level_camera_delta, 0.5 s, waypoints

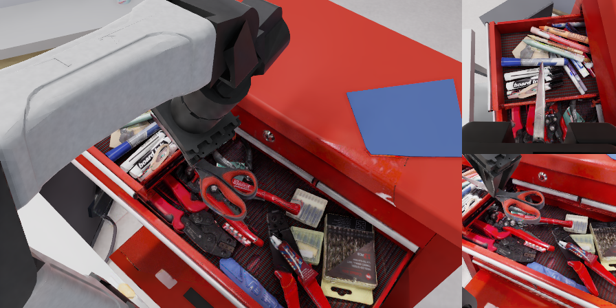R -47 476 339, -34 87 36, 74 1 67, 15. Camera 605, 0 81 59, 100 0 0

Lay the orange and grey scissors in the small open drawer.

R414496598500461501485
